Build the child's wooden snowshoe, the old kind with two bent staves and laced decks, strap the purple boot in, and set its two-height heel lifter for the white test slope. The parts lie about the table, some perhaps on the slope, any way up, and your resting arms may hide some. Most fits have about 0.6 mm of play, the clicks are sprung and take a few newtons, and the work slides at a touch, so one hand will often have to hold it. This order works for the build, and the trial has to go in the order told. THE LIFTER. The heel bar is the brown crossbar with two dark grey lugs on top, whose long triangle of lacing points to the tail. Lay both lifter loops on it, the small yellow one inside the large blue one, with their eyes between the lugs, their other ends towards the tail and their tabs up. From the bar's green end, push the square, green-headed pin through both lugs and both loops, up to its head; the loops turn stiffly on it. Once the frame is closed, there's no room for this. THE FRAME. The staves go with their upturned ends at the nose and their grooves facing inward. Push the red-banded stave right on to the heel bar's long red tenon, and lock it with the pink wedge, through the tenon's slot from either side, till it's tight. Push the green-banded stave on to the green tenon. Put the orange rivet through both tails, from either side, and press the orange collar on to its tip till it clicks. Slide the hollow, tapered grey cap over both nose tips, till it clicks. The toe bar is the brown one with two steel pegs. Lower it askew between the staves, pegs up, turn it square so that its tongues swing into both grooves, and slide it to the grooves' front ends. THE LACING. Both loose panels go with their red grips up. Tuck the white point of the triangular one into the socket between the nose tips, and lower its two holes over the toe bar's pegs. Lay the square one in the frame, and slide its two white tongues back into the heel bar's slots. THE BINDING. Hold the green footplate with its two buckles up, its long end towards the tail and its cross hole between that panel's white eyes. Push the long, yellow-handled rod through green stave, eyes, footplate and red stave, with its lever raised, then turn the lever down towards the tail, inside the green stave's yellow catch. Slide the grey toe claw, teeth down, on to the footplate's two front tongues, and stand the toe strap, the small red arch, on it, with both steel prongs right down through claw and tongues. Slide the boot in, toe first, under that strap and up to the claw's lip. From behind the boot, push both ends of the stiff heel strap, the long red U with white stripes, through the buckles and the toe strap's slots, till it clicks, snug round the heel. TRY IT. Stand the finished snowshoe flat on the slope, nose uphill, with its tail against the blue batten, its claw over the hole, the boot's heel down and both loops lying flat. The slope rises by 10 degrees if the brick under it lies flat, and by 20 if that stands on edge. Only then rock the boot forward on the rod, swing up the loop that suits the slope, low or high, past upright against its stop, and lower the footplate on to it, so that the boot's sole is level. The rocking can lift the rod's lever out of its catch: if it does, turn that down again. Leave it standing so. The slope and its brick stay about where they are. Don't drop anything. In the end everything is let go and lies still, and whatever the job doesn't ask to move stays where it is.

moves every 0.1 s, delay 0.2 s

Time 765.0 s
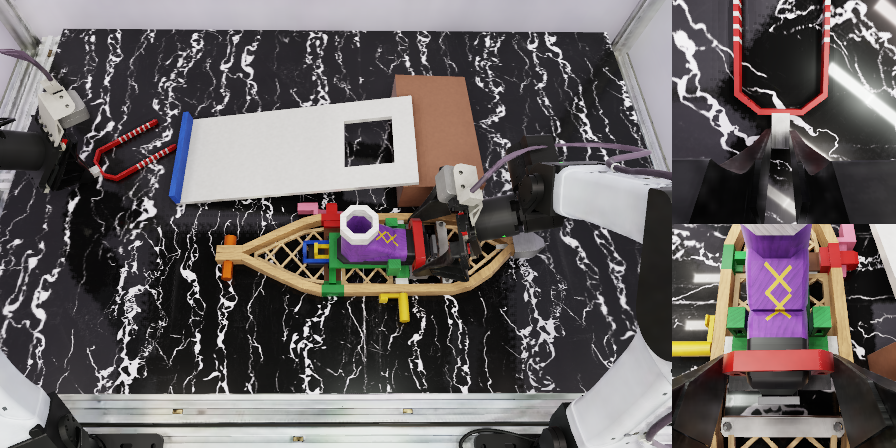C563 R532670325407538498498500600082 L402680363556571543561500421013

L499499500500500500493
hold
hold
hold
hold
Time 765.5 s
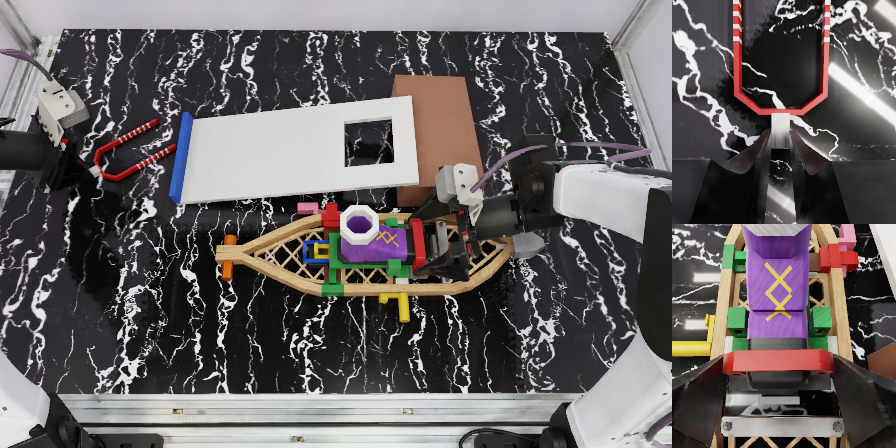C563 R532670325408538498498500600082 L402680363556571542561500421013

hold
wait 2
L501488500
L501476500
L511462494501503500490
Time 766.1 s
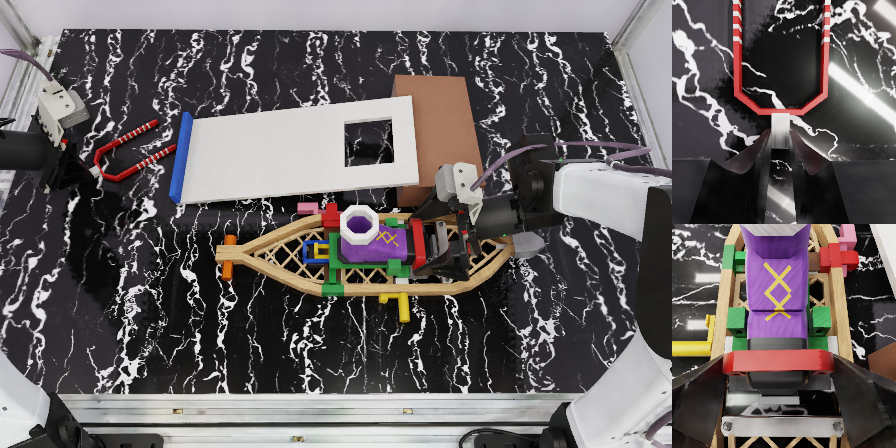C563 R532670326408538497498501600082 L402680363556571542561499421013

L521449488502506500490
L538441478503511501490
L551436473504515501490
L556450471504516501490
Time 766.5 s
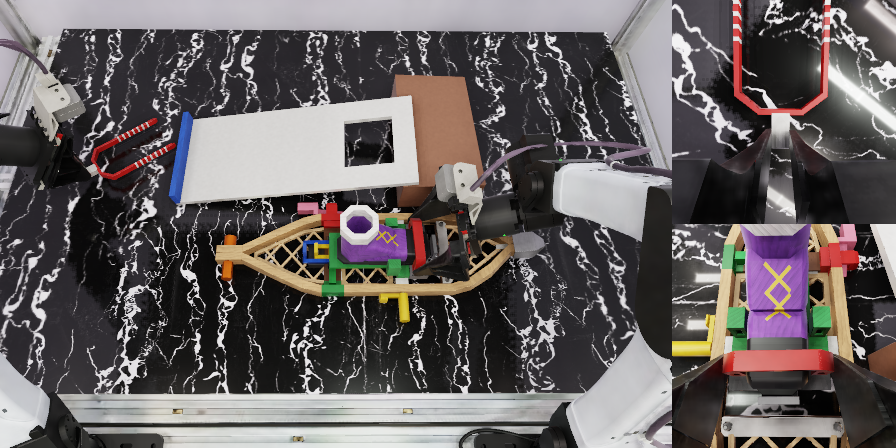C563 R532670326408538497498501600082 L405671360558572539559496419013

L553469467501515500490
L549488465499513499490
L535496473498510499490
L535497475500510500490
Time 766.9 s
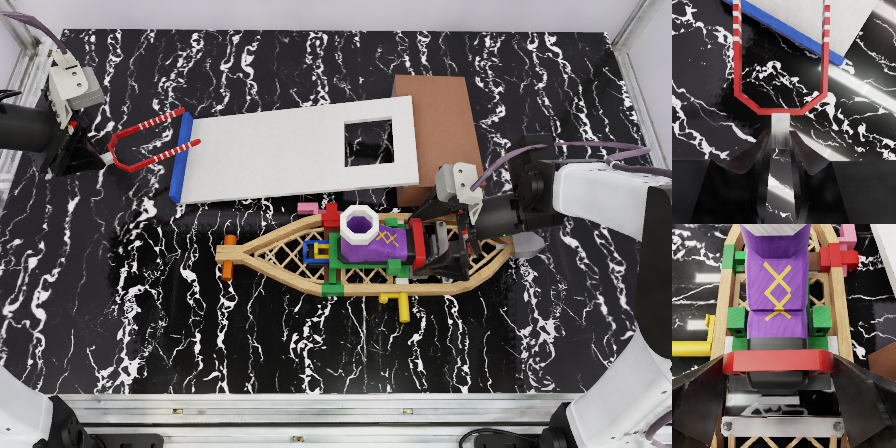C563 R532670326408538497498501600082 L420658353562572532546500411013

L536494477502511500490
L542494473503512500490
L535493479504510500490
L534493480504510500490
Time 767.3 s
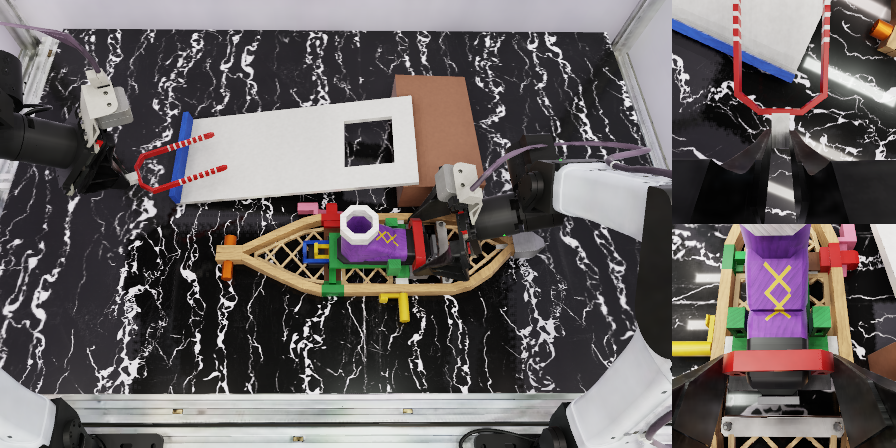C563 R532670326408538497498501600082 L431659345565572523537496407013

L534495481504510500490
L540497478504511500490
L533496481504509500490
L532498482504509500490
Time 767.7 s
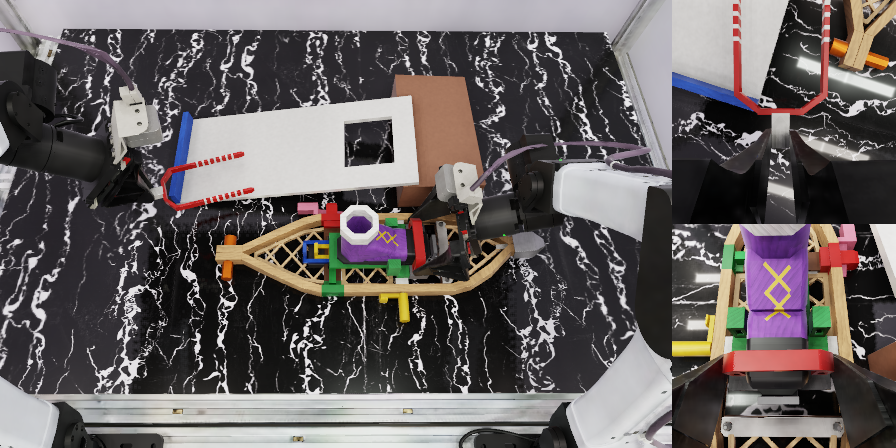C563 R532670326408538497498501600082 L442659339567572516527497404013

L532501483504508500490
L538506478503509500490
L532505482503507500490
L527507486503506500490
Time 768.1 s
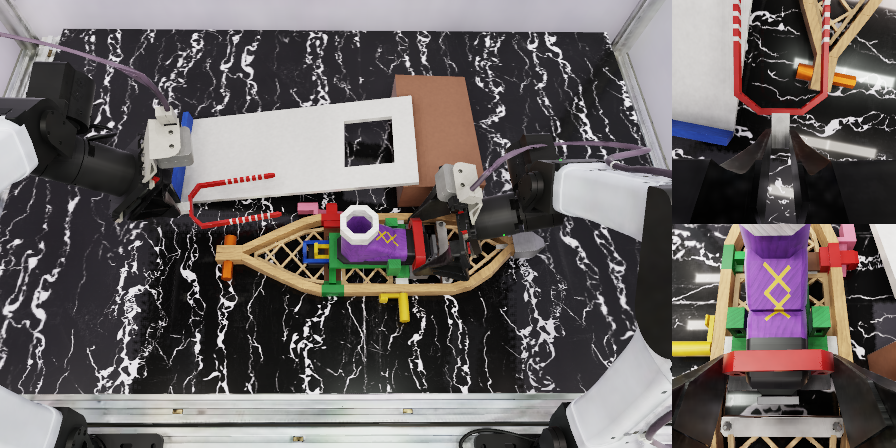C563 R532670326408538498498501600082 L452660332569572509516497401013

L523509490504504500490
L523512489504505499490
L522512489503505499490
L517507494504503499490
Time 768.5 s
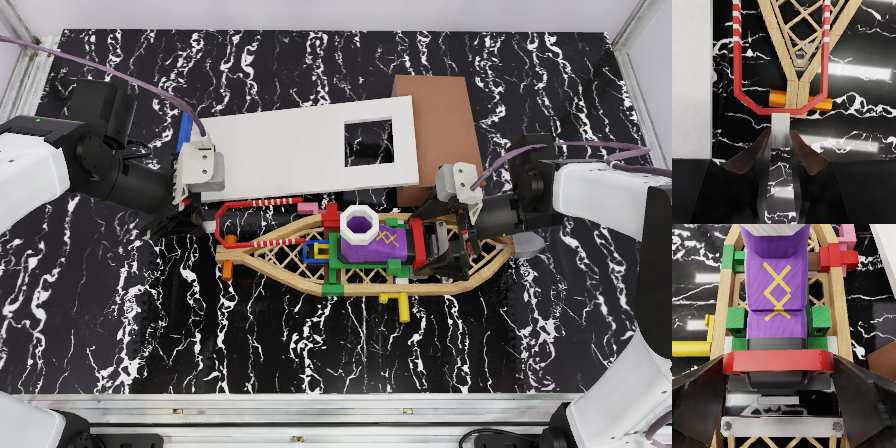C563 R532670326408538498498501600082 L460664327569573504509497400013

L514505497505502499490
L512505496504502499490
L511504495503502499490
L511503496503502499490
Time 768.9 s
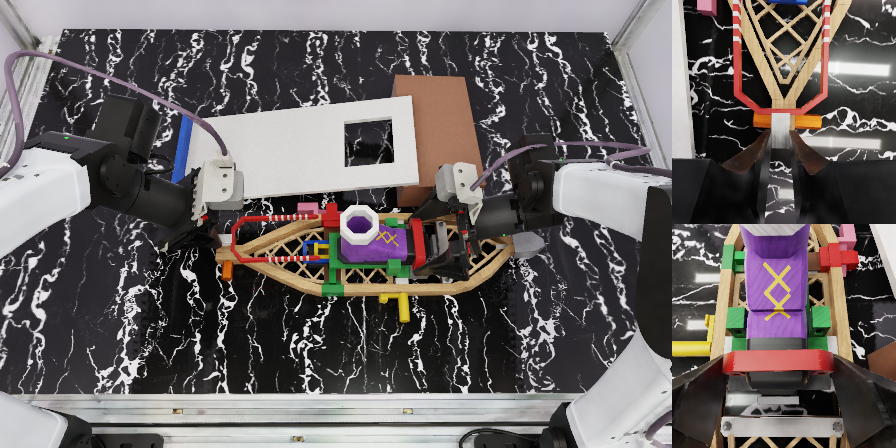C563 R532670326408538498498501600082 L464667325569572502505498400013

L510504496503502499490
L510505495503502499490
L508505495
L506503497
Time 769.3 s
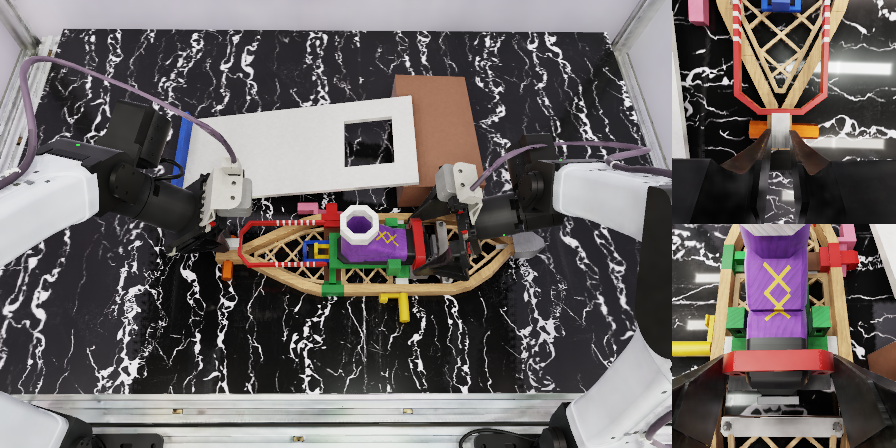C563 R532670326408538498498501600082 L466668324569572501503499400013

L505501498
L504500499
L504500498
L503500497
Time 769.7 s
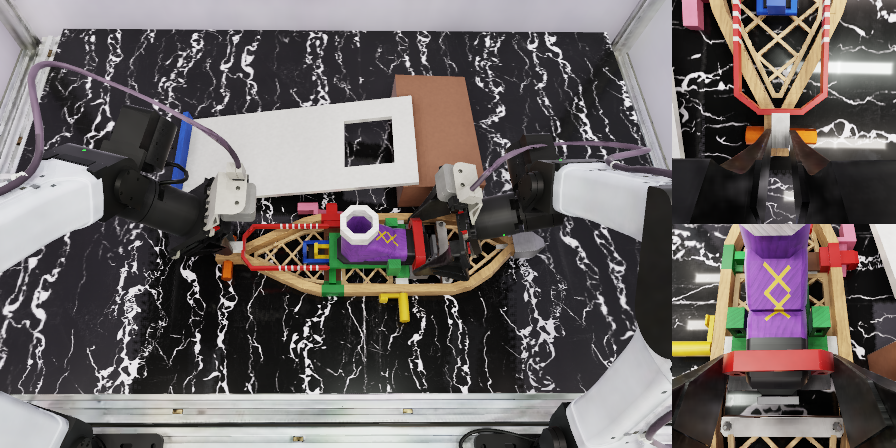C563 R532670326408538498498501600082 L467669324569572501502499400013

L503500498
L502498500
L501496502
L500497501
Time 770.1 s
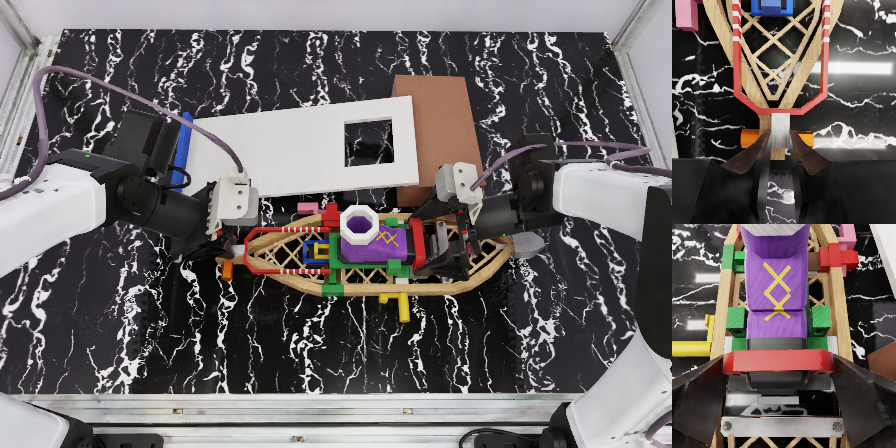C563 R532670326408538498498501600082 L468669323569572501502500400013

hold
hold
hold
hold
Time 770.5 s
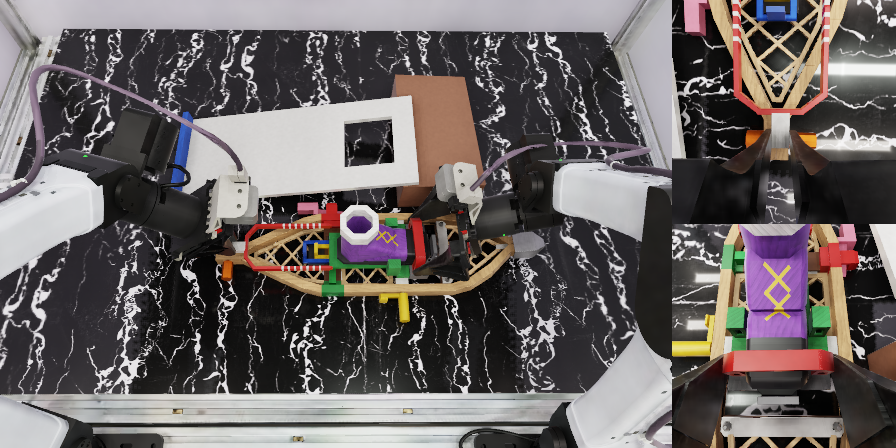C563 R532670326408538498498501600082 L468668324570572503502501400013

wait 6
L505502501498500500490
L511502503497501500490
L517503504497501500490
L522502506
L525500508
L527498511
L521498511
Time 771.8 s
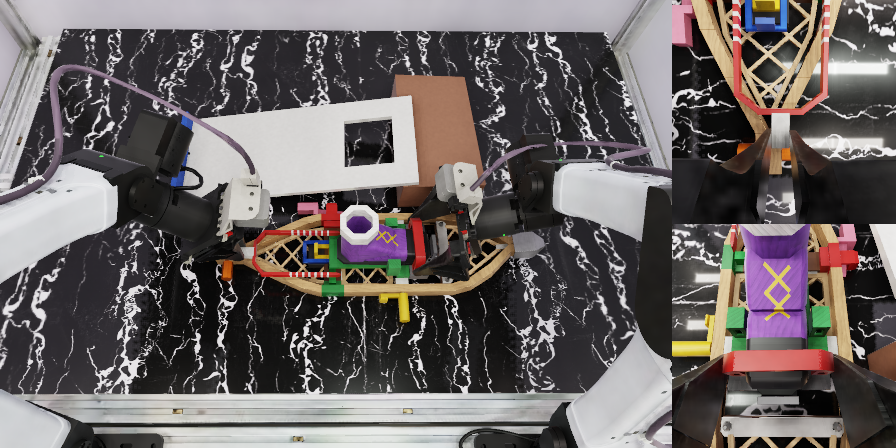C563 R532670326408538498498501600082 L472670322569572498500498400013

L519498511
L519498510
L520498510
L517498510
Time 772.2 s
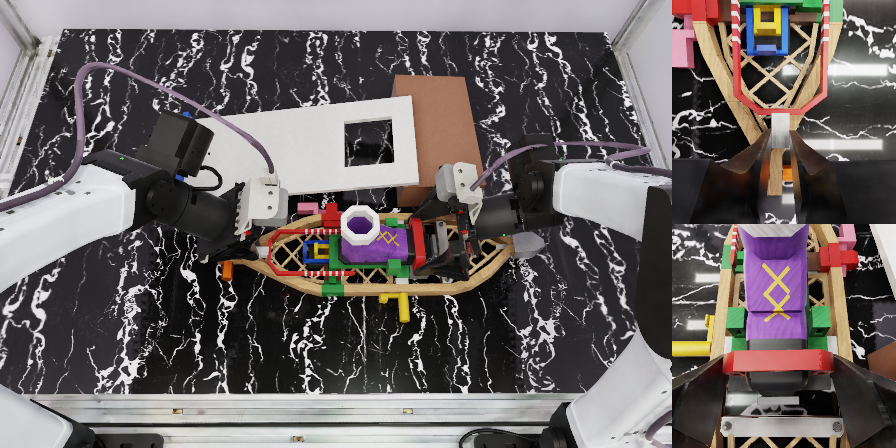C563 R532670326408538498498501600082 L477670322569572499501497400013

L515498510
L513498510
L515498510
L515498510
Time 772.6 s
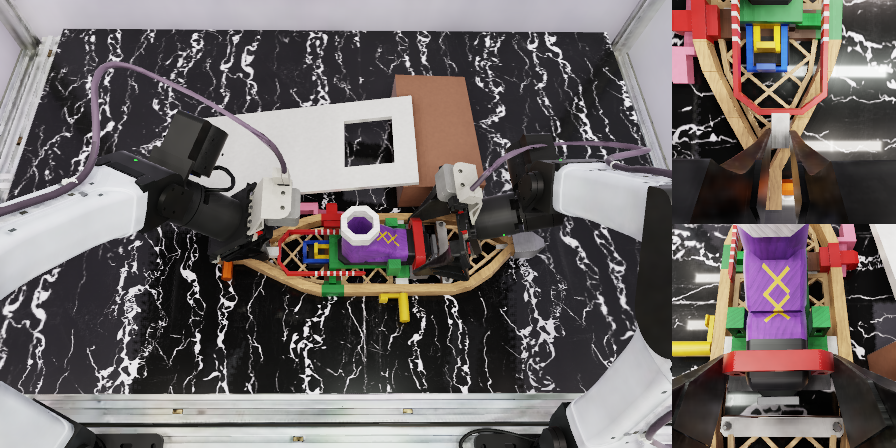C563 R532670326408538498498501600082 L481670322569572499501497400013

L515498510
L512498510
L509498510
L507498510
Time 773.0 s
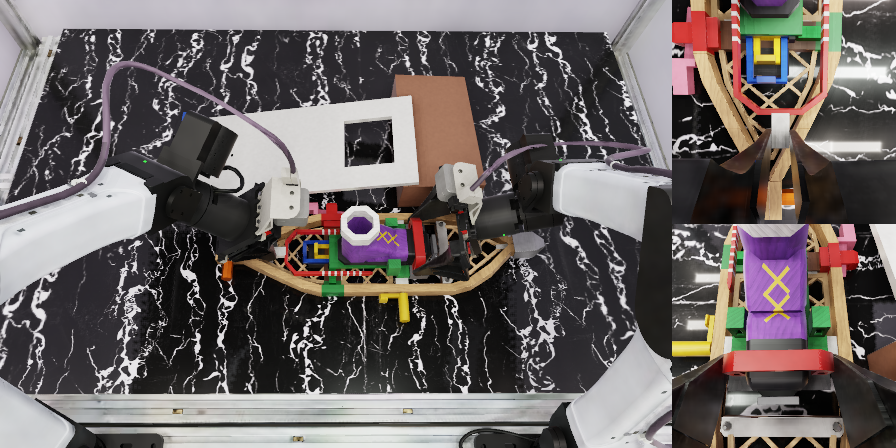C563 R532670326408538498498501600082 L483670322569572499501497400013

L507498510
L507498510
L507498511
L506498509
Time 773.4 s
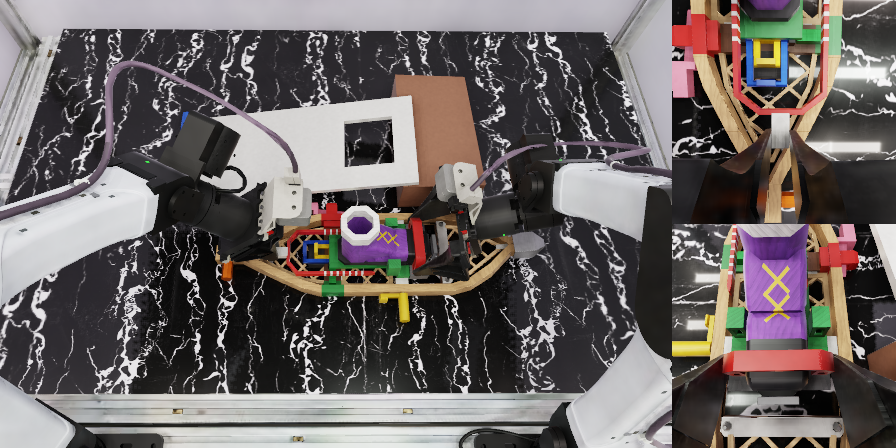C563 R532670326408538498498501600082 L484670322569572499501497400013

L504498506
L502498503
hold
hold
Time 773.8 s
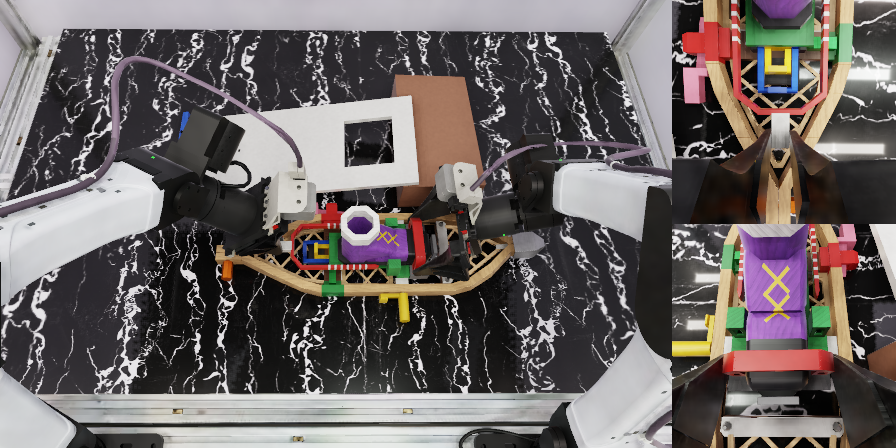C563 R532670326408538498498501600082 L485670325570572500502499400013

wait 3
L502501499
L505501499
L507502499
L507502500500501499490
L507502501
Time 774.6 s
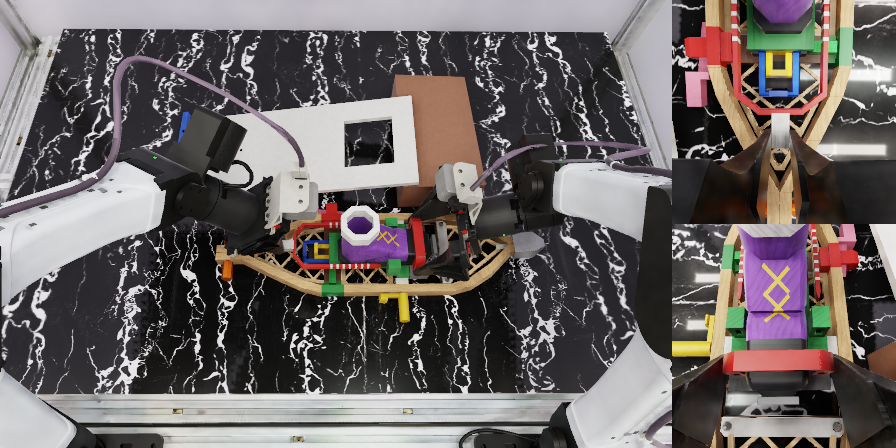C563 R532670326408538498498501600082 L486670324570572500501499400013

L507501502
L508499501
L509499501
L508499501
